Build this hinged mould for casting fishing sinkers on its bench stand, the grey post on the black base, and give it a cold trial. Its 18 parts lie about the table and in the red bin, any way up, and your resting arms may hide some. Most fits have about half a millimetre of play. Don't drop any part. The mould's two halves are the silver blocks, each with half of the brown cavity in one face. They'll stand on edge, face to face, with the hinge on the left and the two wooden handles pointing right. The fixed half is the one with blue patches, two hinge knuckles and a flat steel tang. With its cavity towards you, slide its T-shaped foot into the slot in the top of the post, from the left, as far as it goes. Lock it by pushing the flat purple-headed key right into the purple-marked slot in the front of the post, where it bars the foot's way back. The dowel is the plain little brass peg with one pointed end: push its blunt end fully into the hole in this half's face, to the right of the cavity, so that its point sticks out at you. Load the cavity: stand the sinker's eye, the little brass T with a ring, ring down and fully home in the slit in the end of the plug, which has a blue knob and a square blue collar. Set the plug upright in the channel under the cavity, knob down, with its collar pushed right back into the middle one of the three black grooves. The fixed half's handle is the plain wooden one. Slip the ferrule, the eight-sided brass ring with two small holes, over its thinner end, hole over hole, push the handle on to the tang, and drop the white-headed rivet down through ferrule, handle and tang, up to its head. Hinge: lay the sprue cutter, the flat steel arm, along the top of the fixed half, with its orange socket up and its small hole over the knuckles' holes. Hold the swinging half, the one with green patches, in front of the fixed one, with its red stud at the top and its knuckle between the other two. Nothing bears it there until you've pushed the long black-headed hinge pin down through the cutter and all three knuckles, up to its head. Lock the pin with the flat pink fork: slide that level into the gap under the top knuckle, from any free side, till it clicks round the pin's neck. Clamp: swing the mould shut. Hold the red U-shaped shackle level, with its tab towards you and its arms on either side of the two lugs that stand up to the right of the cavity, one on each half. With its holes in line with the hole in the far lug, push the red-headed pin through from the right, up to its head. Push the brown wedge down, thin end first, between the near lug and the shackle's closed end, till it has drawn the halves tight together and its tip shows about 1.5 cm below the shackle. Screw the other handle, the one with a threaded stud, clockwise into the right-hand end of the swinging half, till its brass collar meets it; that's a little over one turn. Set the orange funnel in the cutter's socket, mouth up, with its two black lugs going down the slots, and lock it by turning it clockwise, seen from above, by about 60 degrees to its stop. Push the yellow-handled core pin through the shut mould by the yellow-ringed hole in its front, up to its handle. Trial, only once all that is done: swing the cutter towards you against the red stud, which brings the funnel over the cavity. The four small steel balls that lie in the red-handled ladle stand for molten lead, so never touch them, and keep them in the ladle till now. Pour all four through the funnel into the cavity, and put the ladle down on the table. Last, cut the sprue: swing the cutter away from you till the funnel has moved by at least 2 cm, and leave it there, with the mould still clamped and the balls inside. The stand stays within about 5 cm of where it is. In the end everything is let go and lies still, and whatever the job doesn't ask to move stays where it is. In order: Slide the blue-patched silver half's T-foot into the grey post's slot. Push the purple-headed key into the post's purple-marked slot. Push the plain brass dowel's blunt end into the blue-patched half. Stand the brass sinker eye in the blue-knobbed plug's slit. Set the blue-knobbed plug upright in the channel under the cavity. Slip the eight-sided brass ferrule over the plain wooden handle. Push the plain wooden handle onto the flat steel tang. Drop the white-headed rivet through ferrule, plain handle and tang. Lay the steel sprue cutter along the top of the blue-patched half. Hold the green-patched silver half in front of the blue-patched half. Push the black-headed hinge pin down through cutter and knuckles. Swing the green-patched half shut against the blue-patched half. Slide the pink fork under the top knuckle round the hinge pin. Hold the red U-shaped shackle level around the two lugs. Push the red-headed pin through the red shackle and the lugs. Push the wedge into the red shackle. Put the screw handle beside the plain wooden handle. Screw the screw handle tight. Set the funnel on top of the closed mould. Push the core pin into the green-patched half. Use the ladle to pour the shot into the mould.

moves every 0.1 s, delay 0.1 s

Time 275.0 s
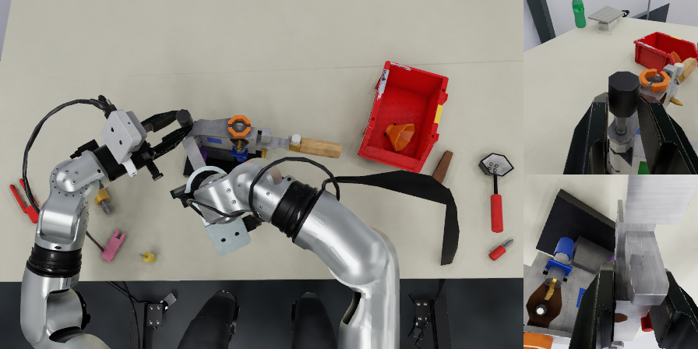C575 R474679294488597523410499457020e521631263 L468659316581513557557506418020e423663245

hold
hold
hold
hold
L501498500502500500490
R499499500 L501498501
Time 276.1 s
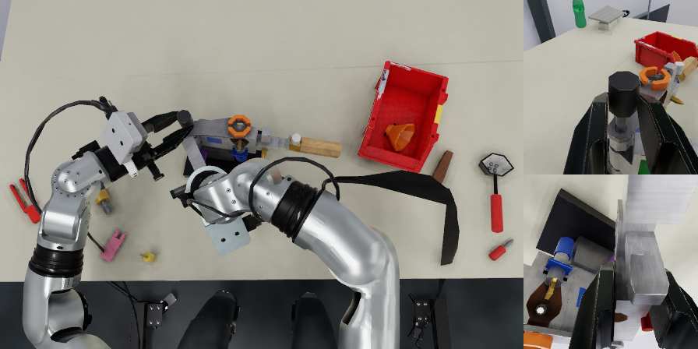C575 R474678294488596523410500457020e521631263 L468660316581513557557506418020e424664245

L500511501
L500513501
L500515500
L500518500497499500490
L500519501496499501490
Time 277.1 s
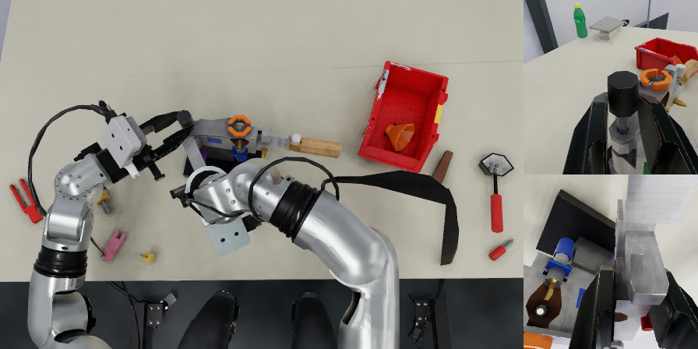C575 R474679294488597523410499457020e521631263 L469660316582507557557509418020e425666244

L500521500493499502490
L500521500493499502490
L500520500493499502490
L500520500493499502490
L500520500493499502490
L500516500493499502490
L500512500493499502490
L500509500493499502490
L500501499496500502490
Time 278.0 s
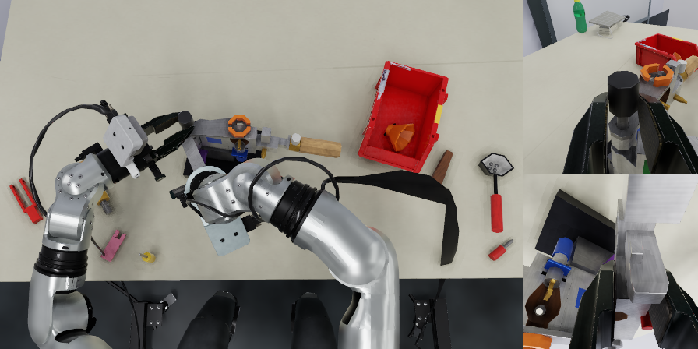C575 R473678294488597523410499457020e521631263 L468662316581510558557507418020e425665245

L500498499497500501490
L501495500
L501495500
L501494500
R501502501 L501495500
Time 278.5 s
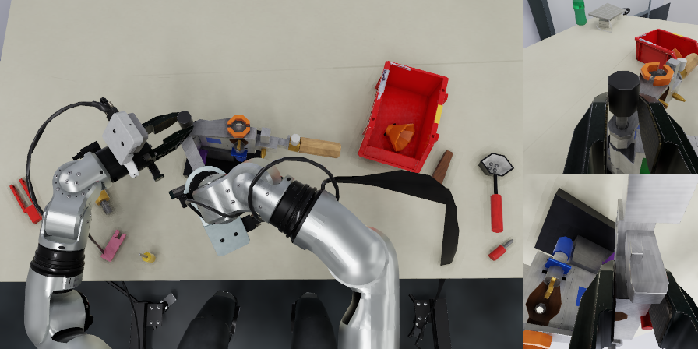C575 R473678294488597523410499457020e521631263 L468662316581514557557505418020e424664245

L501495500
L501495500
L501495500
L501495500
L501495500
L501495500
L501496500
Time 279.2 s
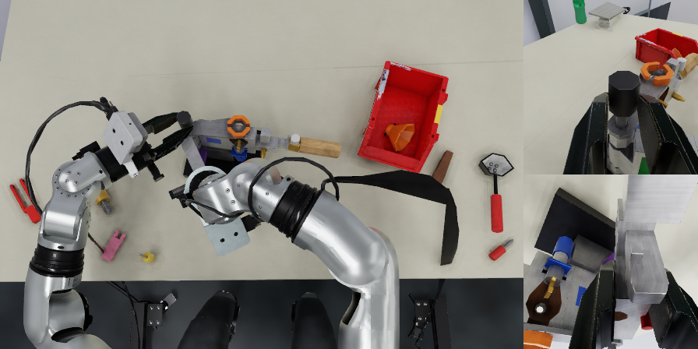C575 R473678294488596523410499457020e521631263 L468662316581514558558504418020e424664245

L501496500
L501496500
L501498500
R500501499501500500490 L501499500502500499490
hold
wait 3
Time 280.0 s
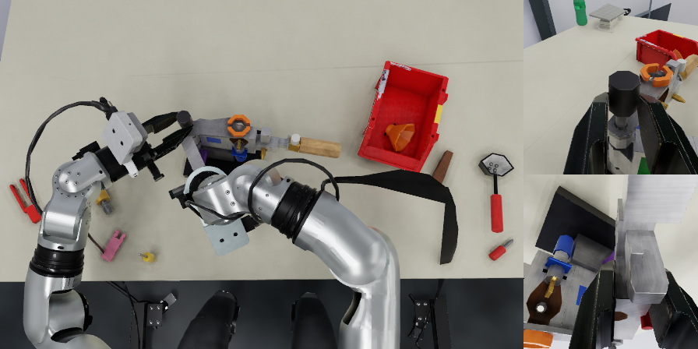C575 R473678294488596525410499457020e521631263 L468661316580513558558505419020e424664245

hold
hold
hold
hold
R500501499501500500490 L500502501499500500490
R500502499502500501490 L500503501
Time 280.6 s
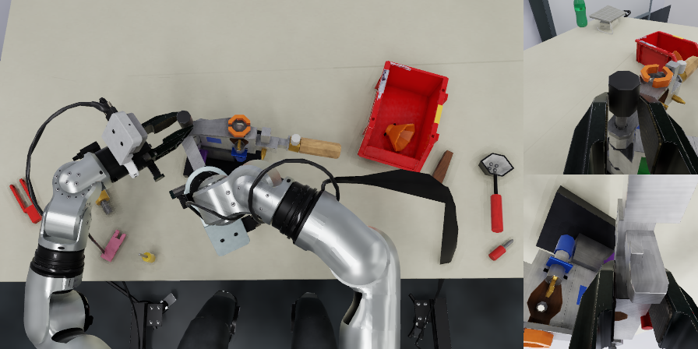C575 R473678294488596525410500457020e521631263 L468661316581513558558505419020e424664245

L500504502497500501490
L500505502496500501490
L500505502496500501490
L500505501
L500505501
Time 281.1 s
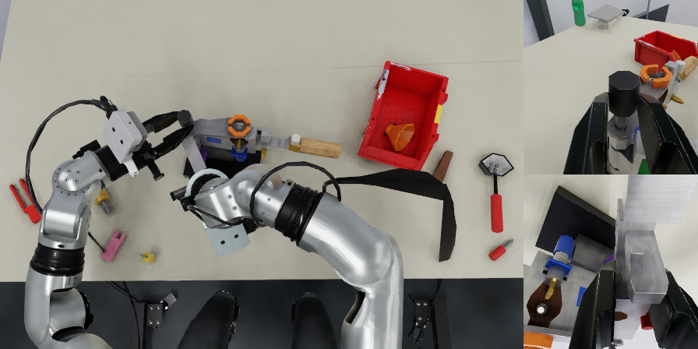C575 R473679294487596527409499458020e522631263 L468661316581513557557504418020e424664245

L500505501
L500505501
L500505501
L500505501
L500505501
L499505501
L500505501
L499504500498500500514
R499499501500500499490 L499503499498499500514
L499503499498499500511
L499504499
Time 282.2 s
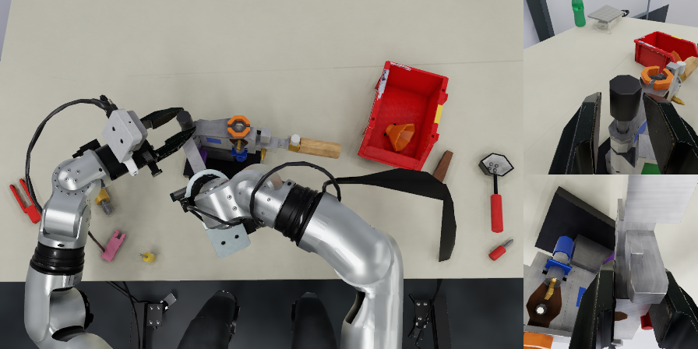C575 R473679294487596526410500457020e522631263 L468661316581513557557504418031e424664246

L497507500497500501500
L497507500497500501500
L498506500
L500504500
L500503500
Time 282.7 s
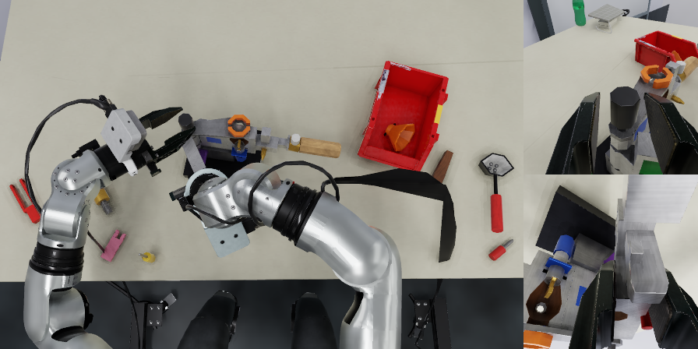C575 R473679294488596526410500457020e522631263 L468661316581513557557503418033e424663246

L500502500
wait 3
L500497500
L500493500
R501500500499500501490 L500492499
L501489499
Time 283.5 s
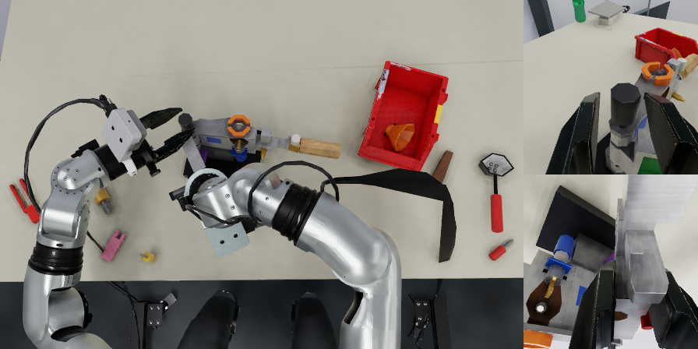C575 R473679294488596526410500457020e521631263 L468661316581515557557503418033e424663246

L501488499
L501487500
L501490500
L501493500
L501495499
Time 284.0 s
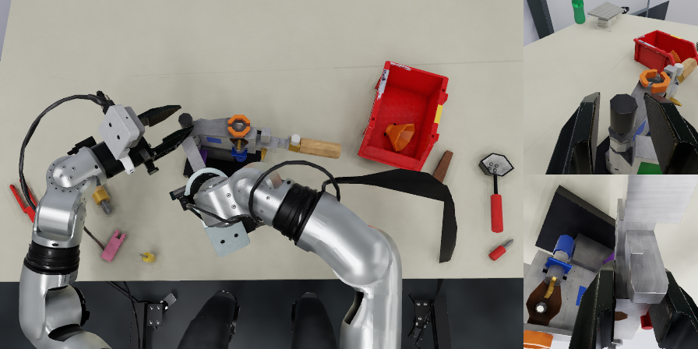C575 R473678294487596526410500457020e522631263 L468659316581516557557503418033e424661246

L501495500
L501495500
L500497500
L500497500
L500498500
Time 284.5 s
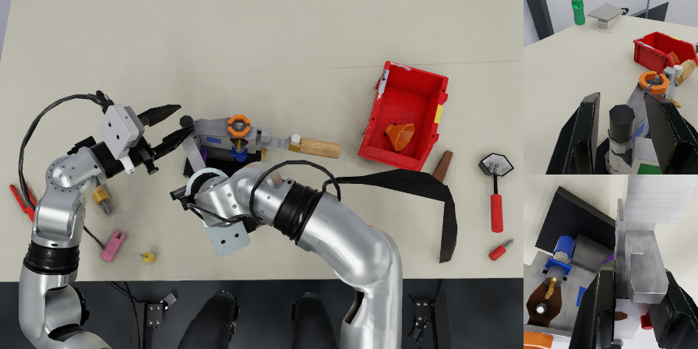C575 R473679294487596526410499457020e522631263 L468658316581515557557503418033e424661246

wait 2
R500502500
R500503500
R500504500
R500504500
R500505500
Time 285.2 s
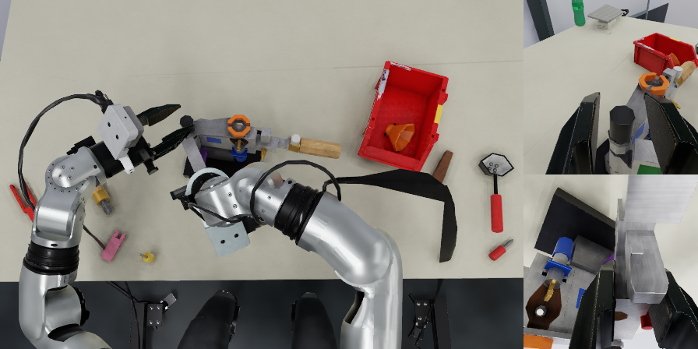C575 R473679294487596525409499458020e522631263 L468657316581515557557503418033e423661246

R500506500
R500505500
R500505500
R500505500
R500505500
R500505500
R500505500
R500505500
R500505500
R500505500500500499514
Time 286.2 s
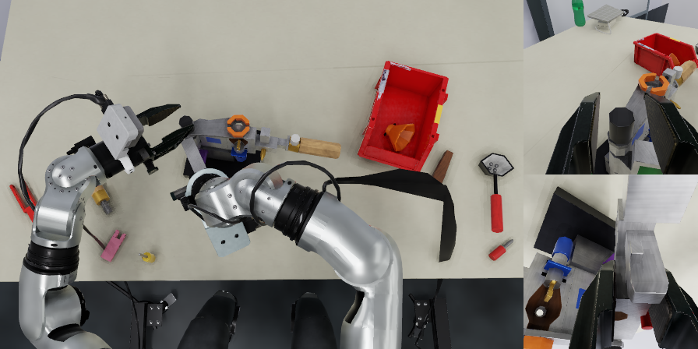C575 R473679294487596526410499457020e522631263 L468657316581515557557503418033e423661246

R500505500500500499512
R501505499500499499509
R501504499
R501503499
R501502499
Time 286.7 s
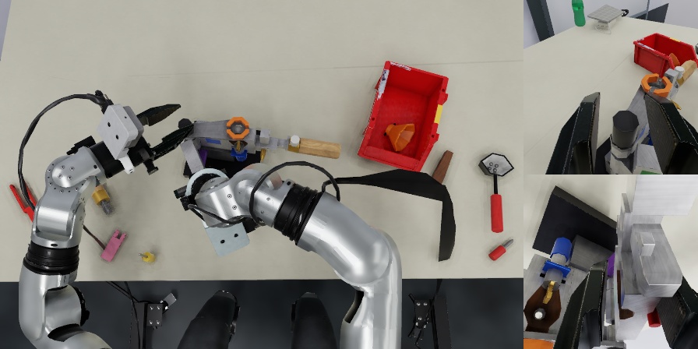C575 R473680294486596526410499457031e522632263 L468657316581515557557503418033e423661246

hold
hold
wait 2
R501489496
R503479494
R504470491
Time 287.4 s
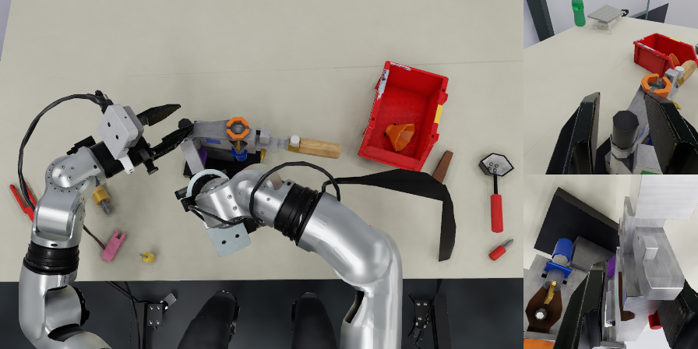C575 R474679294487596526410500457031e522631263 L468657316581515557557503418033e423661246

R503468491
R501478493
R499488496
R499495498
R499495500
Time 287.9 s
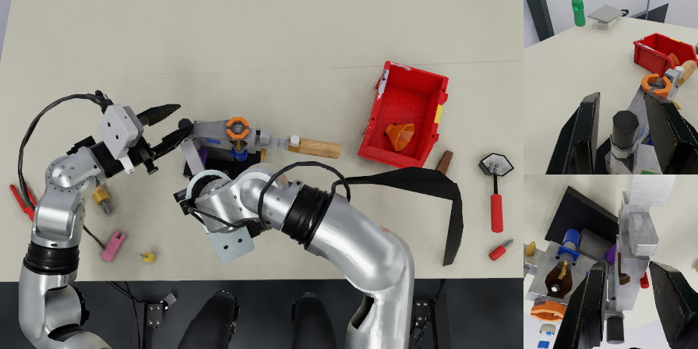C575 R475671291488596526410500457031e524626262 L468657316581515557557503418033e423661246

R499495500
R499495501
R499496501
R499498501
hold
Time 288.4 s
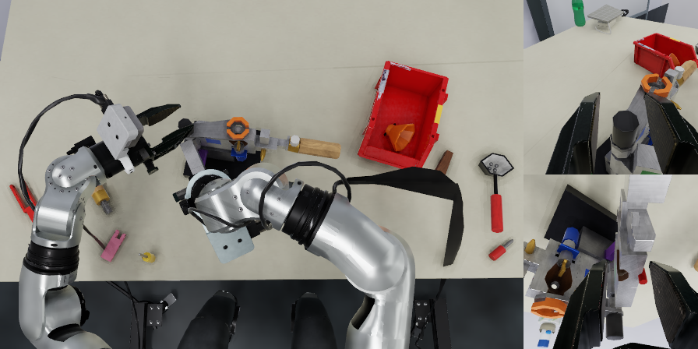C575 R475670291487596526410499457031e524626262 L468657316581515557557503418033e423661246

hold
hold
R502497500497504504500 L494498486497501504476
R505494499494508508500 L487497473495502507476
R505494499493508509500 L486497470494502508487
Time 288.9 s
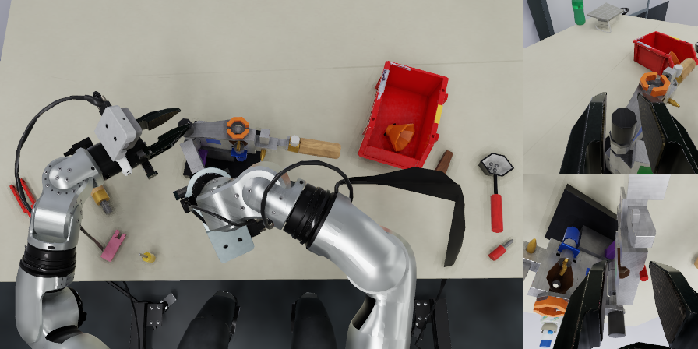C575 R475669292485596525409497459031e525626262 L466657314581518557557504418017e422660245

R505495498492508509500 L490505469493503508500
R505495498491509510500 L490514468492502509500
R506494498491509510500 L490518470492502510500
R505494497491509510500 L492520473494502509500
R505493497491509511500 L493525475495503508500
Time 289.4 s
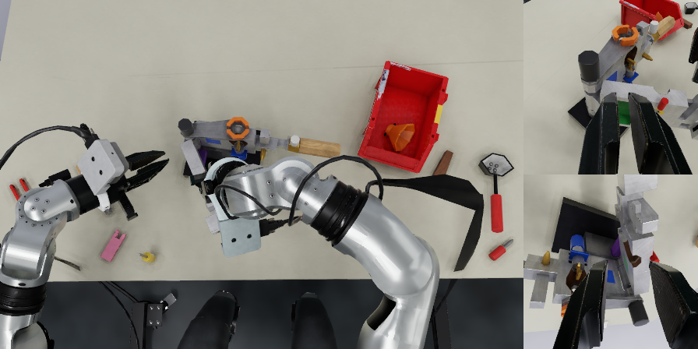C575 R479666292475595518406480474031e531626261 L460662300578535551554503416009e415655234

R505494498492509509500 L494523479496502506500
R505493498492508509500 L499524483496502506500
R506493498492509510500 L502529485495502506500
R507493499492509510500 L504533485494502505500
R508491498491510511500 L514529497496502503500
